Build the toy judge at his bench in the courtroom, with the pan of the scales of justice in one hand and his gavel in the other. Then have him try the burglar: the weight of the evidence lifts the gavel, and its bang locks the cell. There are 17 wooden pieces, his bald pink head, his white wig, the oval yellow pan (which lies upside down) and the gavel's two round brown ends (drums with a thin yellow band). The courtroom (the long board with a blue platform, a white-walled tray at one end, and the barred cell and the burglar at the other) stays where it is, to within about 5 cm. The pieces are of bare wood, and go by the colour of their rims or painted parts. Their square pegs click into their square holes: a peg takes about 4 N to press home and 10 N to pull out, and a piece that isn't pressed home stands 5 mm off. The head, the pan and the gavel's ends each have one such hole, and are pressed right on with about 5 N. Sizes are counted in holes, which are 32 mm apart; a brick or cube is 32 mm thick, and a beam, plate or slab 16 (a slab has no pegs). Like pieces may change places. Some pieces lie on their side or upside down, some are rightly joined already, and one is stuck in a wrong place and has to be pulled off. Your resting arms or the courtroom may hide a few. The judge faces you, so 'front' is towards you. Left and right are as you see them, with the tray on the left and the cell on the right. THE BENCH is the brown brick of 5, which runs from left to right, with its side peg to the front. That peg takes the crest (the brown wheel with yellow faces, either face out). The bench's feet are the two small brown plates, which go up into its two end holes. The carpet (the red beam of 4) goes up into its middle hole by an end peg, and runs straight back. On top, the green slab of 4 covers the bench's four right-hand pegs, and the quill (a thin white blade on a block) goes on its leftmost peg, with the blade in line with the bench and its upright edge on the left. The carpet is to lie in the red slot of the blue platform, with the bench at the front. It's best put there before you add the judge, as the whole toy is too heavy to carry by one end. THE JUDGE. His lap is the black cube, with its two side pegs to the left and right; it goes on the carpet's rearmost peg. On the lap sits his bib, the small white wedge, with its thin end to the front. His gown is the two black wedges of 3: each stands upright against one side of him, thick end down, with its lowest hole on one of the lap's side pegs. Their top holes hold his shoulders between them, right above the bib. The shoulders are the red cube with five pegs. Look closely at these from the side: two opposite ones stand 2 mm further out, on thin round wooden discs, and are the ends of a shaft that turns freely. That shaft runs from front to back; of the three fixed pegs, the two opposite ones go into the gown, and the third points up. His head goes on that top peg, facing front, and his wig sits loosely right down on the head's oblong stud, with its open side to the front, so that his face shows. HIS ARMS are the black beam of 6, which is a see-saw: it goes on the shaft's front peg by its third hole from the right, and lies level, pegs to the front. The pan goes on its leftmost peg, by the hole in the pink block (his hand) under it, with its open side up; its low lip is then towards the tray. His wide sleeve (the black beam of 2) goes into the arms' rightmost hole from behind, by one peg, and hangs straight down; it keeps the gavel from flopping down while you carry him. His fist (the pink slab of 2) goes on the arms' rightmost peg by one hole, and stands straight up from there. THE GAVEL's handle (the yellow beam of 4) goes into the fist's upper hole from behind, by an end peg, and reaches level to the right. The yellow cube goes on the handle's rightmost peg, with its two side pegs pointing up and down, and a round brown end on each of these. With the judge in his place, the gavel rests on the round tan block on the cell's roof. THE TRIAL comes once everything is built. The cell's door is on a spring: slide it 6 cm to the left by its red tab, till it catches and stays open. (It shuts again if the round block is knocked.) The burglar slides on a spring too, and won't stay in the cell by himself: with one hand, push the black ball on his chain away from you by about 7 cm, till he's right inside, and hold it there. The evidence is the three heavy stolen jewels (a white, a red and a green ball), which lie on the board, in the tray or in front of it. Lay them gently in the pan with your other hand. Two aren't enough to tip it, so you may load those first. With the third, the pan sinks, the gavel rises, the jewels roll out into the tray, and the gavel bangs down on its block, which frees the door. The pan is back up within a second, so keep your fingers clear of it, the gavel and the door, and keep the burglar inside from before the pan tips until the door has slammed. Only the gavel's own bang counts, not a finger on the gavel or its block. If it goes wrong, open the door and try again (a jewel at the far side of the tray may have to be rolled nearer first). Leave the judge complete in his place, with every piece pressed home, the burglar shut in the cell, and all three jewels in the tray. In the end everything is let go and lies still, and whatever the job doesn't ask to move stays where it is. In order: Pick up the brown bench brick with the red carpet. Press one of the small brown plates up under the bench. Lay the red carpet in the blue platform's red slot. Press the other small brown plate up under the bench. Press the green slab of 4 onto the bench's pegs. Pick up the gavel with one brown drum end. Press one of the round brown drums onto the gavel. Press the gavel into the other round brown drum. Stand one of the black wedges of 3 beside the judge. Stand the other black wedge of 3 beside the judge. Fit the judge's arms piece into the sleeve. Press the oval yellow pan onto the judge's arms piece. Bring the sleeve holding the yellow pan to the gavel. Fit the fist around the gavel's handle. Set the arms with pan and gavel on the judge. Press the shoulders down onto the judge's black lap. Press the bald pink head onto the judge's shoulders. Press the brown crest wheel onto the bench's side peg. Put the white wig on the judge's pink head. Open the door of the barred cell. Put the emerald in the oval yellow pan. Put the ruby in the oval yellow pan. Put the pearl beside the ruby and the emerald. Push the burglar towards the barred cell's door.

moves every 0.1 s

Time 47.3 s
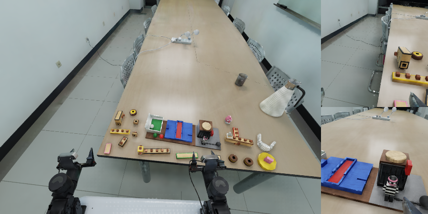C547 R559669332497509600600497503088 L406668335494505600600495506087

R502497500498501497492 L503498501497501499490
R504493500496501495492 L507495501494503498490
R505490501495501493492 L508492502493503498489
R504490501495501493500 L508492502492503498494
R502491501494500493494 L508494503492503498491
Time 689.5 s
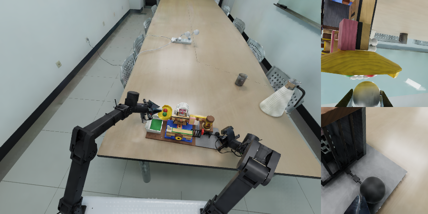C547 R598697370458550575587499549000 L505659395591536523473506596027

R503500502 L502486500504501497490
R502500502 L501485500504501497490
R502500502 L501486500504501497490
R503500502 L502485500504501497490
R503500502 L502484500504501497490
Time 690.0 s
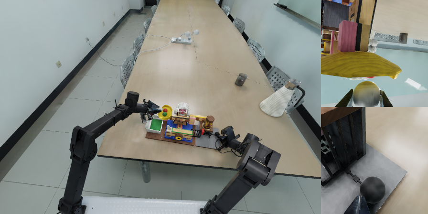C547 R598697371458550575587499549000 L505659395591535523473506596027

R502500502 L501484500504501497490
R502500502 L501484500504501497490
R503500502 L502484500504501497490
R502500502 L502485500504501497490
R502500502 L501484500504501497490
R503500502 L501485500503501497490
R503500502 L501485500503501497490
R502500502 L502485499503501497490
R502500501 L502485499504502497490
R502501501 L501485500504501497490
R502500502 L501485500504501497490
R503500502 L502485500504501497490
R502500502 L502485500504501497490
R502500501 L501484500504501497490
R502500501 L501485500503501498490
R502500502 L501485500503501498490
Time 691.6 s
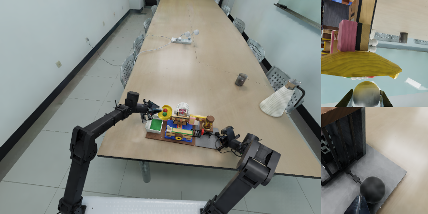C547 R598697371458550575587499549000 L505659395591535523473506596027

R502500502 L502485499504501497490
R502500502 L502485500504501497490
R502501502 L501485500504501497490
R502500501 L501484500504501497490
R502500501 L501484500504501497490
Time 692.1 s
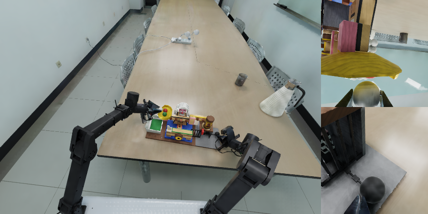C547 R598697371458550576587499549000 L505659395591535523473506596027

R502500501 L502484500504501497490
R502500501 L502484500505502497490
R502500501 L502486500505502496490
R502500501 L502486500505502496490
R502501501 L502488500506502496490
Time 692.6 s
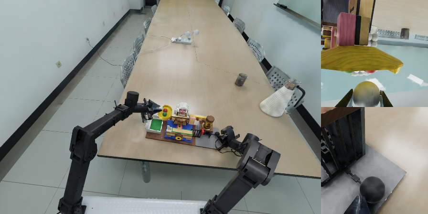C547 R598697371458551576587498549000 L506657395592532523475504597027

L501493499504501497490
L501497500503501498490
L501496500503501498490
L501495500503501498490
L501497500502501498490
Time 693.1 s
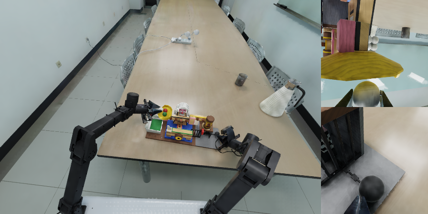C547 R599697371459551576587498549000 L506659395592531523475503597027

L501496500502501498490
L502495500
L501495500
L501495500
L501495500
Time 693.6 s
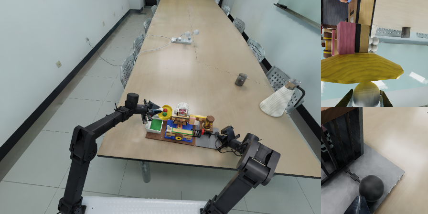C547 R599697371459551576587498549000 L506660395592531523475502597027

L501494500502501499514
L501494500502501499512
L501495500502501499509
L501495501
L501495501
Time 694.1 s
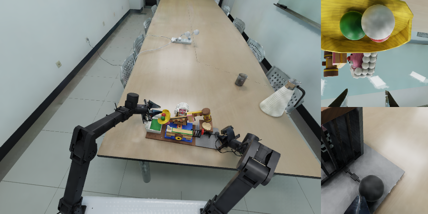C547 R599697371459551576587498549000 L506659395593530522476502597038

L501496501
L501497501
L501497501
L500491501
L500484500
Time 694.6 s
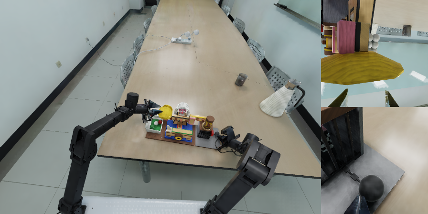C547 R599697371459551576587498549000 L506658395593530522476502597038

L499476498
L498470496
L494463492
L491462488
L486468483
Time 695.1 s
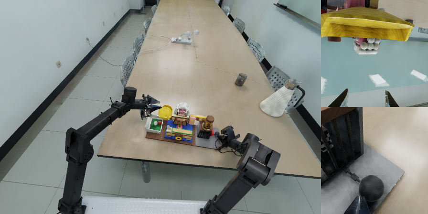C547 R599697371459551576587498549000 L504645392593529522476502597038

L483474481
L486484484
L491493490
L494497493
L494496494
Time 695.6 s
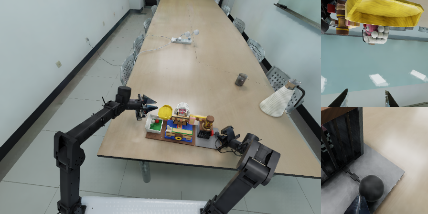C547 R599697371459551576587498549000 L499640386593530522476503597038

L494494494
L494494495
L496495497
L498495499
L499495500
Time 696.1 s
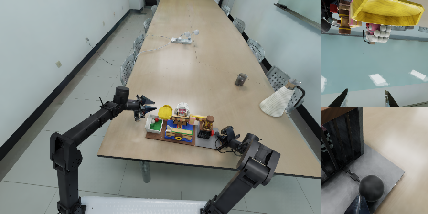C547 R599697371459551576587498549000 L497640384593530522476503597038

L500496500
L500496500
L499495500
L499495500
L500496500
L500496500
L500495500
L500495500
L499496500
L499496500
L500495500
L500495500
L500496500
L499496500
L499495500
L500495500
L500495500
L500496500
L499496500
L500496500
L500496500
L500495500
R499500495 L499496498506500501500
R498500490 L499496497510501502500
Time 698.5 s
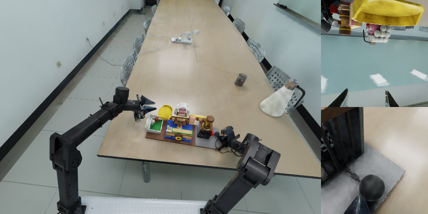C547 R598698370459551576587498549000 L497640384593530522476500597038

R498499486 L499495497515501504507
R498497486 L499495497519501505507
R497497486 L499496496522502506508
R496497486 L500496495524502507500
R496496486 L499496496524502508505
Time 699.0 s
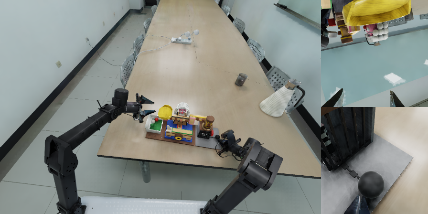C547 R598698364460552575588498547000 L497639381591531527482472594048

R495496486 L499496496524502508500
R494488483502498501528 L498497496524502508505
R492480480502498502528 L498497496524502508500
R491470478502498502540 L498496496523502507506
R490466478502499503540 L498496496521502507505
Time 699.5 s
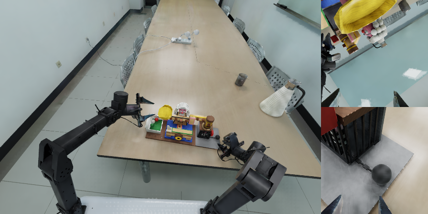C547 R597691356462552576588497547045 L496640378589532533491442581055

R490471482501499503534 L498496498517502506500
R489470487501500504517 L498497498516501505500
R488466490500500504505 L498498498516501505500
R488459491500501504500 L498497498516501506500
R491473494500501504500 L499495500512501504500
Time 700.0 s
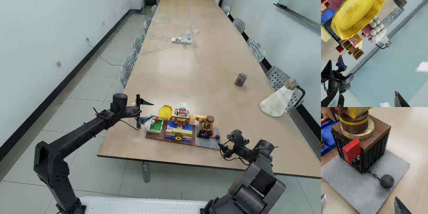C547 R594676351463552577589498545070 L495640376588532536500426567057

R489476492499501505500 L498496499513501505507
R487471490499502505500 L498498498515501506507
R488468491500502504500 L498497498515501506500
R487471491500502504500 L498496497518501507500
R485473489499502504500 L497497496521502508500
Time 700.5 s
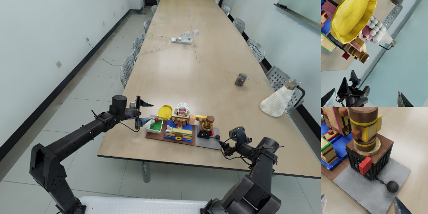C547 R590664348464551578591502542070 L495640374586533540509415551063

R486476490499502504500 L496497496523502509506
R489481492499501503500 L496497496523502510506
R493491495 L496497496523502510500
R496496497 L496497496523503511500
R497499498 L495498497523503511500
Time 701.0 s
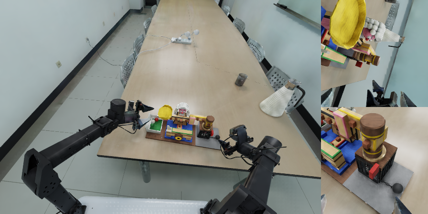C547 R587658345464551578592504540070 L493641370583533545525406522068

R498498499 L495498496523503511500
R498498499 L495498496523502511500
R498498499 L495498496523502511500
R498498499 L495497496523502512500
R498498499 L494498496523502512500
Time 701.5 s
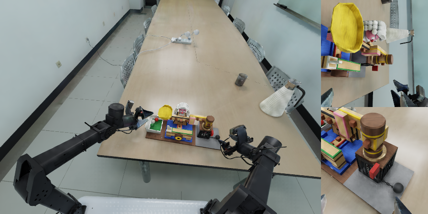C547 R587658345464551578592504540070 L491642367580532550542410491068

R498498499 L494498496523503512500
R498498499 L494498497522502512500
R499498500 L494498496522502513500
L494499496522502513500
L494499496522502513500
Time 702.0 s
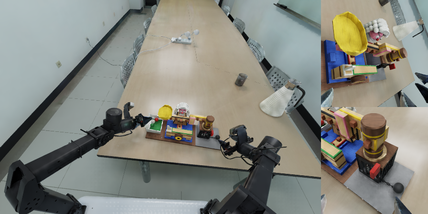C547 R587658345464551578592504540070 L488643363578531555556426463068

L494499496522502513500
L493499496522502513500
L493499497521502513500
L493499497521502514500
L493499496521502514500
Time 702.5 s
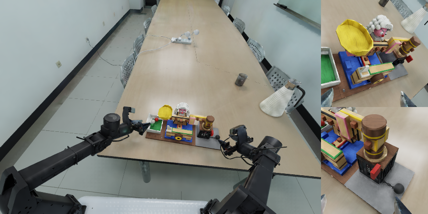C547 R587658345463551578591504540070 L485645360575530559566453441068

L492499496521502514500
L492500496521502514500
L495498499514501510500
L496498500512501509500
L495499499513500509500
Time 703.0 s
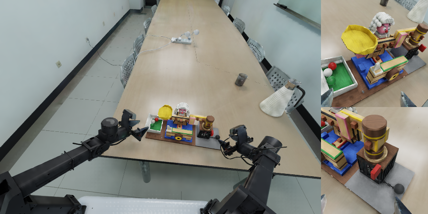C547 R587658345463551578591505540070 L483646357572529563569479430068

L495500498512500508500
L495499499512500508500
L495498500512500509500
L495498500511500508500
L496498500510500507500
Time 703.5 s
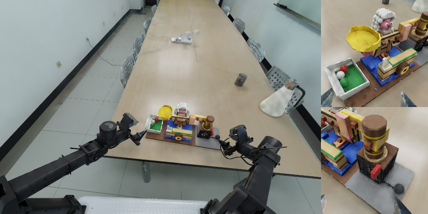C547 R587658345463551578591505540070 L481647355570529565568498427068

L497498501507500504500
L498497502504500502500
L499497503
L500497502
L500497502
L500497502
L500497502
L500497502
L499497503
L499497503
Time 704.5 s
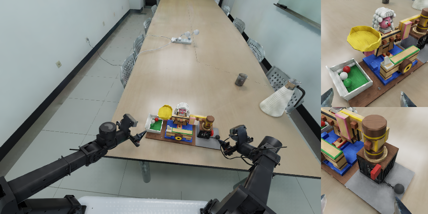C547 R587658345463551578591505540070 L480647355570528566568503427068

L500497502
L500497502
L500497502
L500497502
L500497502
L500497502
L500498502
hold
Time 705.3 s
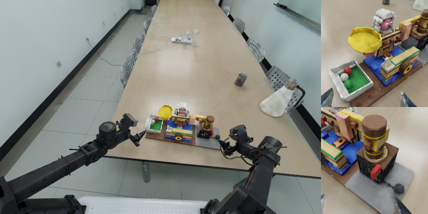C547 R587658345463551578591505540070 L481646355570528566568504427068

hold
hold
hold
hold
hold
